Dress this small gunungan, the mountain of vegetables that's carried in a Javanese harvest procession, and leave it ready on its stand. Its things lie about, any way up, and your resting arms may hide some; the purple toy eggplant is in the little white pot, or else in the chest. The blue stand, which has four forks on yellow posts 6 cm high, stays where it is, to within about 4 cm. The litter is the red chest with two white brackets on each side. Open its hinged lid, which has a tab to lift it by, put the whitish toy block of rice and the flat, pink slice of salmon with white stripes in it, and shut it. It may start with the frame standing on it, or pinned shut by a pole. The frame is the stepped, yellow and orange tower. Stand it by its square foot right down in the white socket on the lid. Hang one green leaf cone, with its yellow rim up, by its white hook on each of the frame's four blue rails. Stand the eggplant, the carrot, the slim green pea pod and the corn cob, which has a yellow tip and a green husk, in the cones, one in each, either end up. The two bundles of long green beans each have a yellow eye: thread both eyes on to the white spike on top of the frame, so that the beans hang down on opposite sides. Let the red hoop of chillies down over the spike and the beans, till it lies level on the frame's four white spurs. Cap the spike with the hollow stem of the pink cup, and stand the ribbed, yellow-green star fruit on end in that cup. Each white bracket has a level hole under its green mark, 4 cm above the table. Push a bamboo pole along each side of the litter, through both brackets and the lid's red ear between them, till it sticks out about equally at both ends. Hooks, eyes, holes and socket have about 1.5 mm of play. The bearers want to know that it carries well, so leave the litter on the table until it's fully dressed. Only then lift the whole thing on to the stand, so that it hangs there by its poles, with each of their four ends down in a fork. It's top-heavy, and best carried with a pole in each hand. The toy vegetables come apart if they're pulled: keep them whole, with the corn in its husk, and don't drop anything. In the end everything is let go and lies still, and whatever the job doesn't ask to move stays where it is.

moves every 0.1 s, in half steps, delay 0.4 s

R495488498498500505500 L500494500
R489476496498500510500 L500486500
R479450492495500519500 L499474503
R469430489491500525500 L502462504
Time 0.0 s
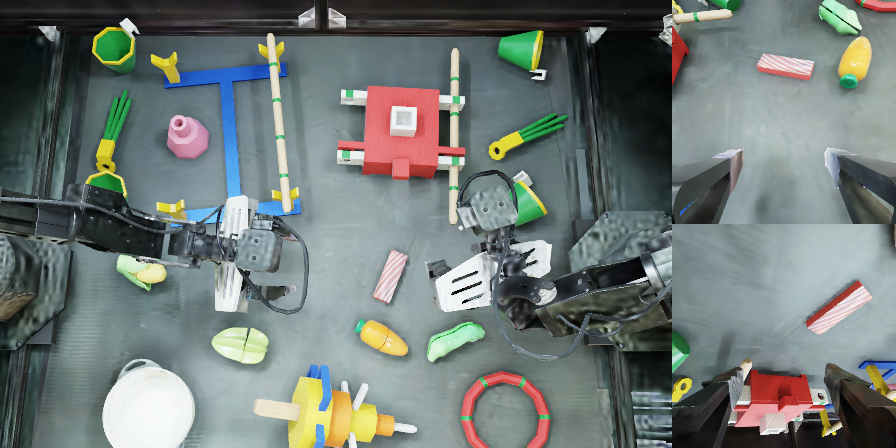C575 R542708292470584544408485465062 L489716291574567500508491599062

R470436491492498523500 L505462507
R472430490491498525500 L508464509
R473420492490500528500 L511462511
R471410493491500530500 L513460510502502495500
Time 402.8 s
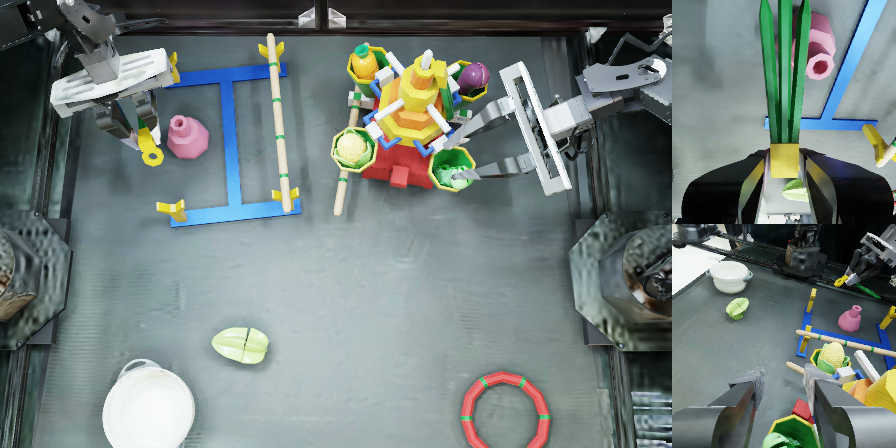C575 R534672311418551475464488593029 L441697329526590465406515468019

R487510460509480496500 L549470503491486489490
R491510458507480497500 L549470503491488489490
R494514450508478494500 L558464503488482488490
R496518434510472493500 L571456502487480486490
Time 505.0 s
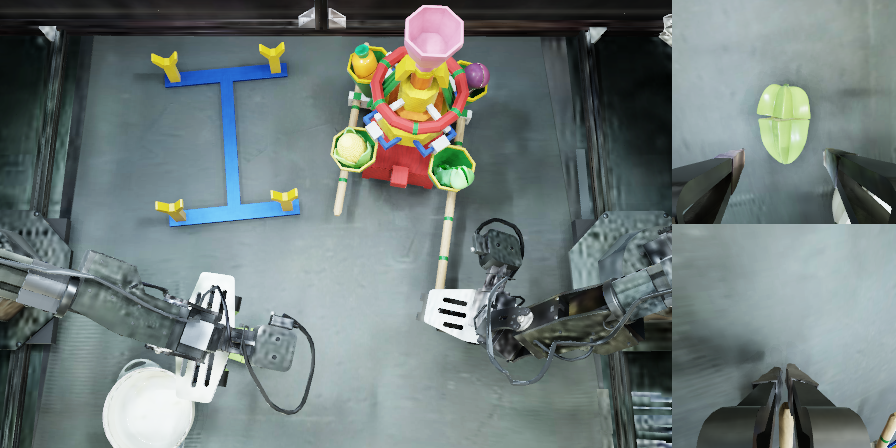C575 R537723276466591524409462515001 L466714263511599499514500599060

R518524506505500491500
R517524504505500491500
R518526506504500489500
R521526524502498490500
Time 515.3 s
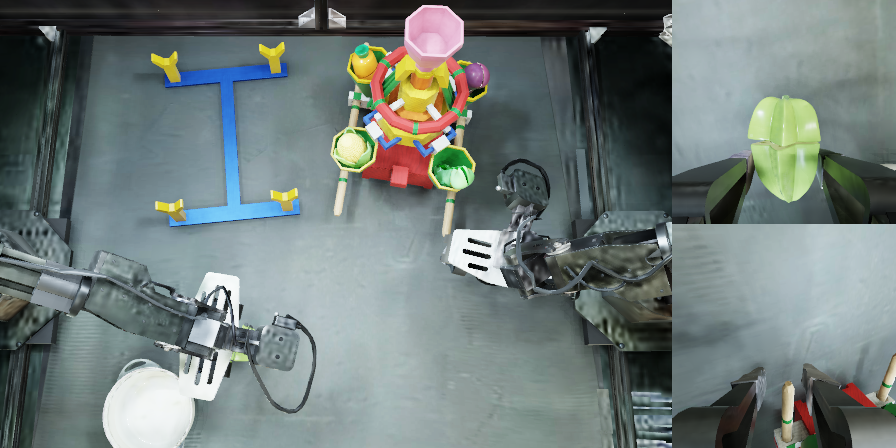C575 R544714293467591525409462515027 L466718264509600498516501599041

R513524501502500490500 L511488495
R513524501502500490500 L509490496
R513524501502500490500 L507490497
R513524501502500490500 L507490497
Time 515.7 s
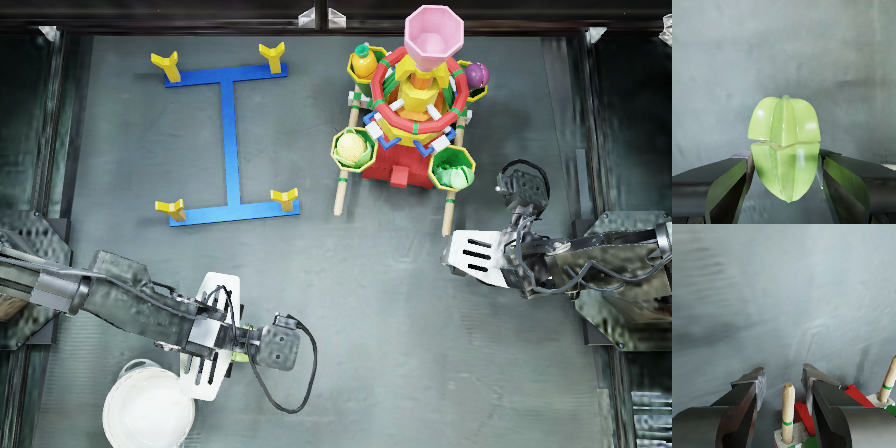C575 R544714293467591524408463515027 L466717264509600498516501599041

R513524501502500490500 L507490497
R514524498500500489500 L507490497
R514524498500500489500 L507490497
R513524501502500490500 L507490497
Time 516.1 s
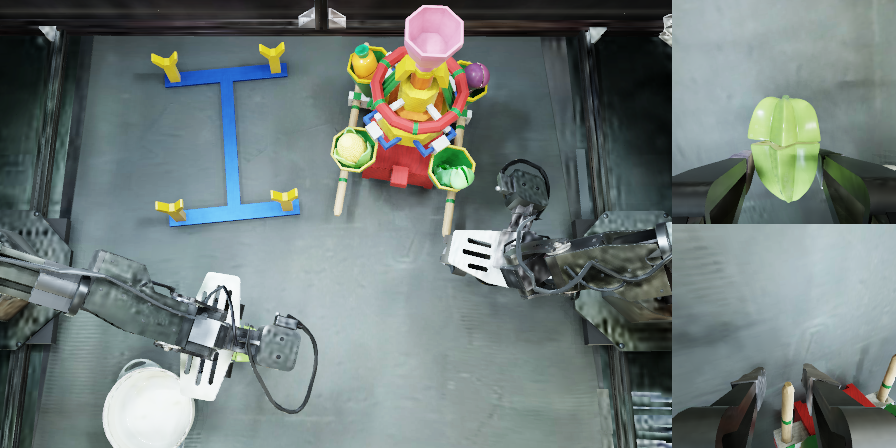C575 R544714293467591525409462515027 L466717264510600498516501599041

R513524501502498490500 L507490497
R513524501502498490500 L505492496
R513524501502500490500 L506494498
R515524500502500488500 L504496498
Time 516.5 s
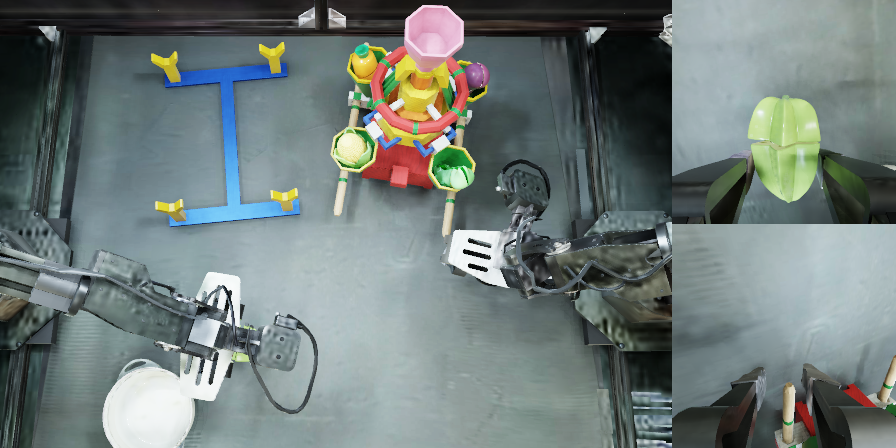C575 R544714293467591525409463515027 L466717264510599498516501599041

R515524500502500488500
R513526499501500491500
R511524500501498491500
R513524499501498491500
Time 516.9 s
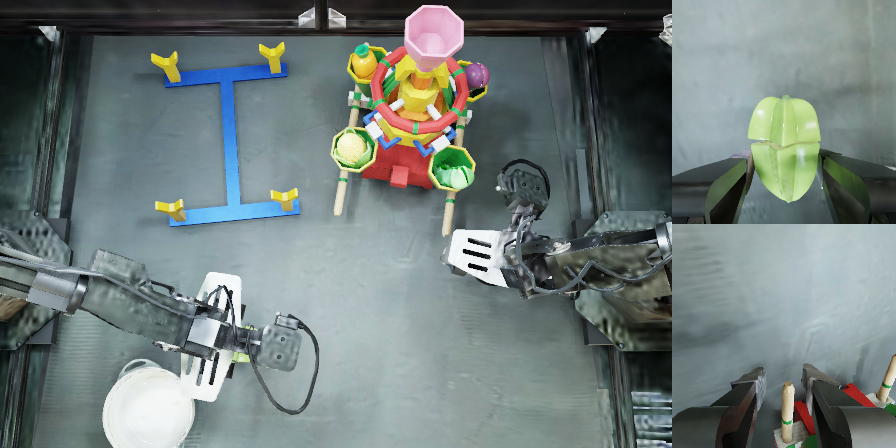C575 R544714293467591525409462515027 L467716263511599497516501599041

R513524501502498490500
R513524501502500490500
R504500514497508493500 L498500512505510502490
R494474527492516497500 L499500522511520504490
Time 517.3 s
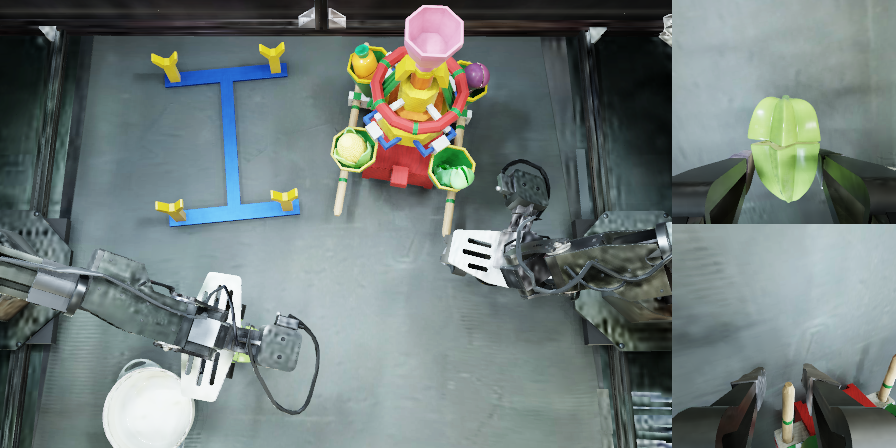C575 R544714293467591525409462515027 L467716263511599497516501599041

R485454537489522500500 L498500531515526504490
R491476525493516499500 L499502522511516504490
R493474520490512498500 L498502525511516504490
R491464519487510499500 L500500530513520505490
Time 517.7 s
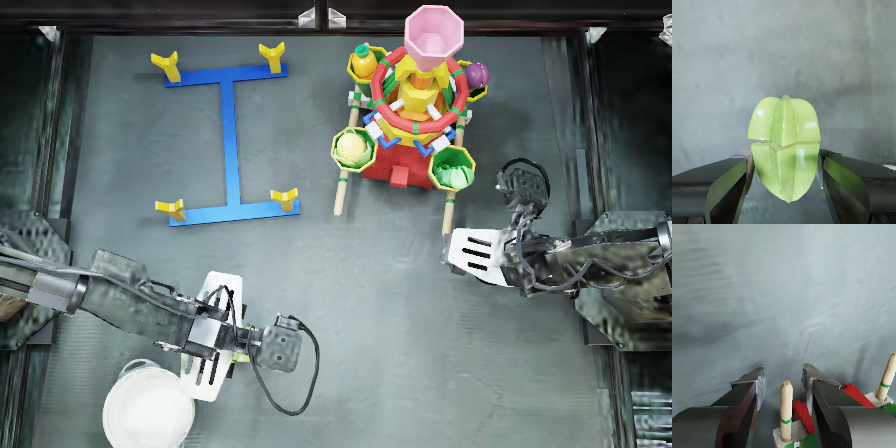C575 R543711294466591524410462519027 L467715264510599499521499598041

R487450530486514502500 L501498539516524506490
R492472521489510500500 L501502528513516505490
R489470515488504498500 L502500530513516505490
R487460514485498500500 L503498533516520506490
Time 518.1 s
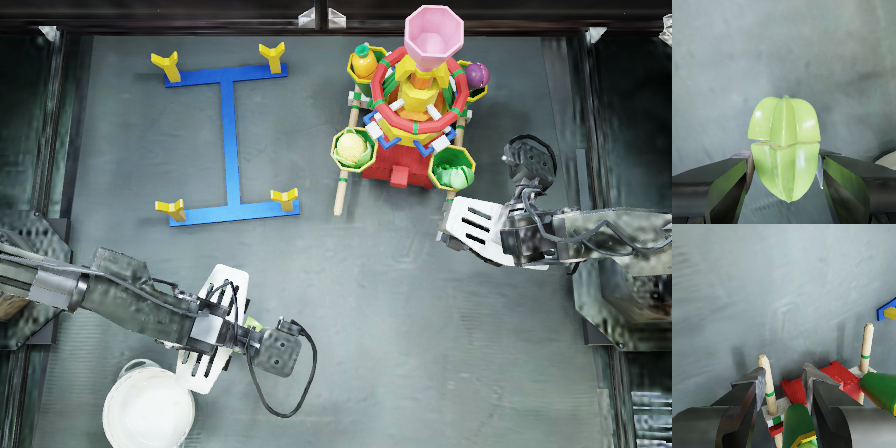C575 R540701299464591521413459528027 L467714269509600504533493594041

R483446520483496501500 L504496540517524508490
R483450520482486503500 L509490551520530507490
R480454515480476504500 L513484560525534507490
R483470516482470508500 L518474566528536505490
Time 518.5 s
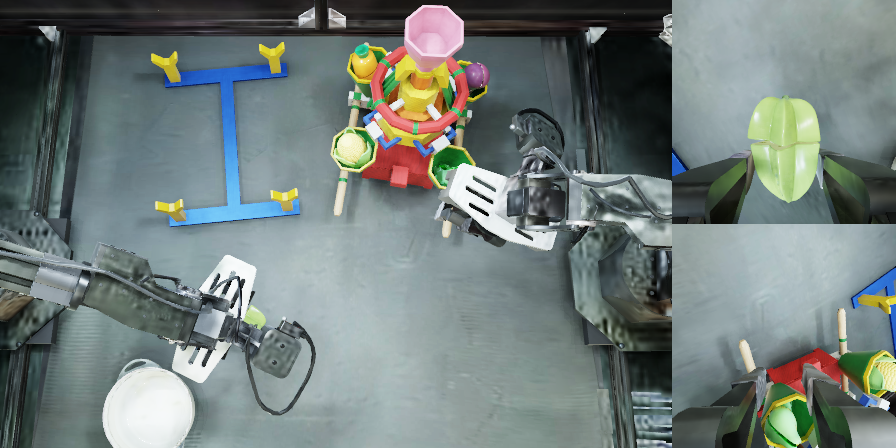C575 R538691302461591516416458533027 L468713274508599511544486589041

R489486515484468509500 L521464569529536503490
R500502520487474514500 L525456570529534501490
R508508523488478518500 L527450569529532501490
R508514518489488511500 L519462550520520502490
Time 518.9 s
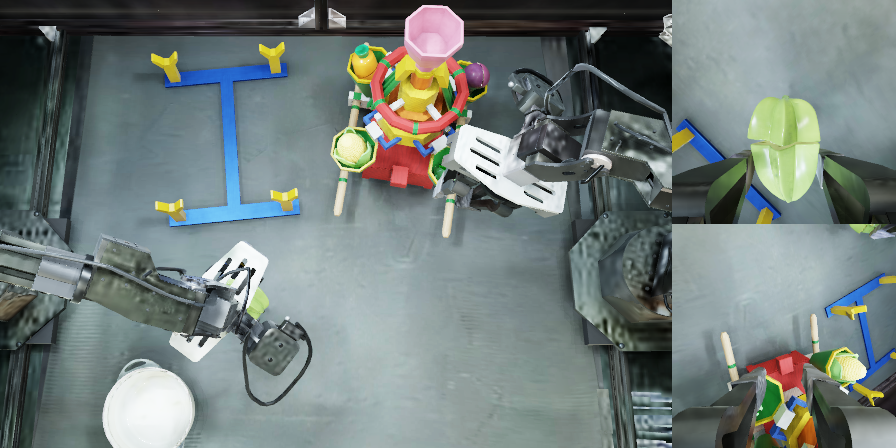C575 R536679306454589503414455524027 L470709283508597523562477575041

R519522518492494512500 L518458547520520500490
R527526521494494518500 L522452551522522499490
R526526526494500518500 L520454548522520499490
R528528529495508519500 L520450548522520499490
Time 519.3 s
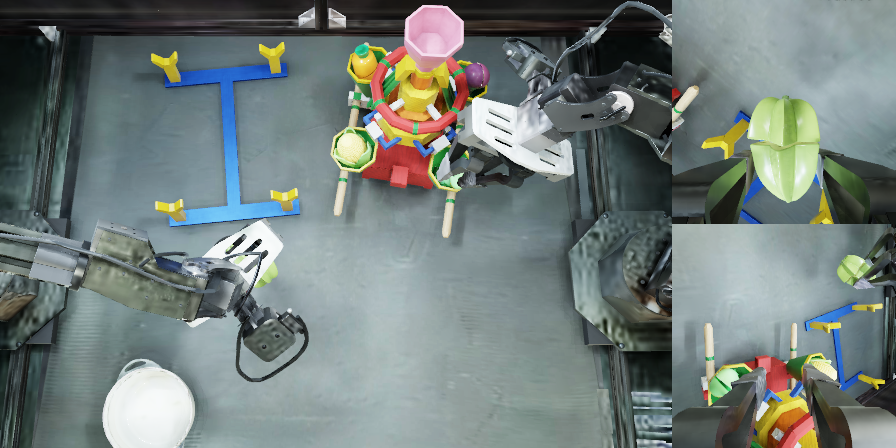C575 R537675311444582493418445512027 L474702294513593535575467557041

R529530527498508520500 L521444550524522501490
R530530529498510520500 L520444548522518499490
R529534531499514518500 L519442549523518499490
R528538534500516520500 L520436548523518499490
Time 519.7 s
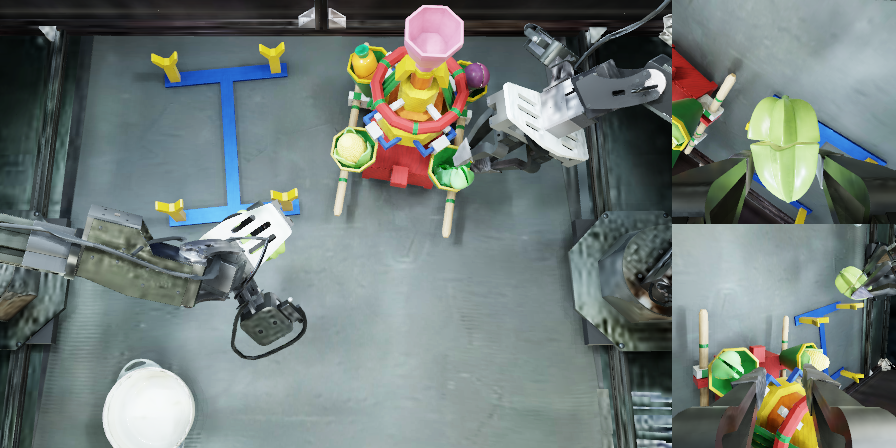C575 R541675314433574493426434507027 L478694301519588544582462542041

R528540534501516517500 L520436546523518499490
R527548538498518516500 L518432547524516501490
R525556539497518514500 L518430547526518500490
R524560542497518514500 L520426546526518500490
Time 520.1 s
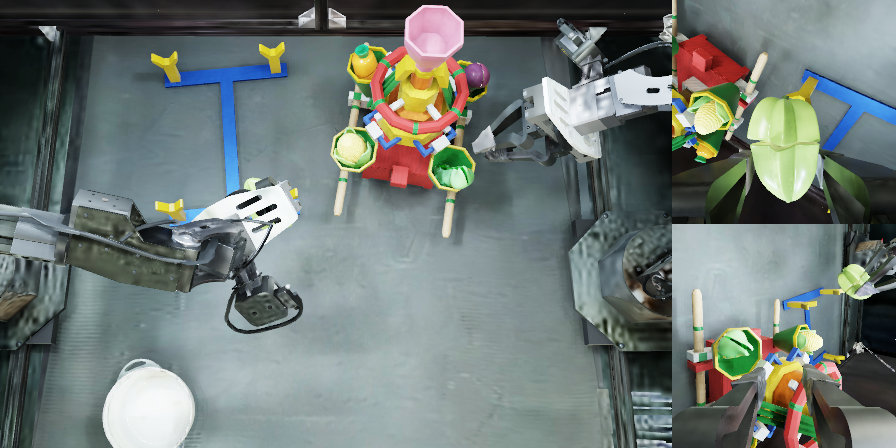C575 R547677320423563502437423506027 L481684309525581553586457526041

R520572541493516509500 L518424542526516500490
R517582540489514505500 L517424540526516500490
R516588537488512503500 L517422540526516500490
R511566521486508502500 L512448528518510501490
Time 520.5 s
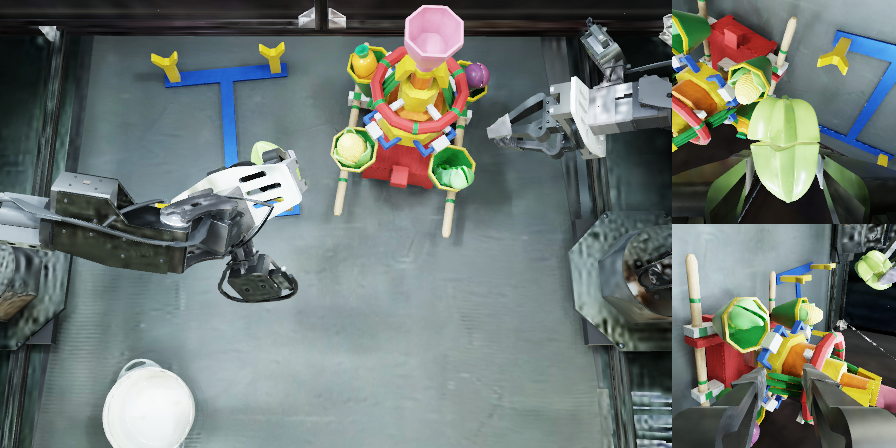C575 R551680326417555512445417504027 L484674316531574559589455511041

R508572514484506498500 L514446527518510501490
R505588511483502496500 L516436528522512501490
R506604513481500495500 L519424533527514502490
R504578505481502497500 L513448525518510501490
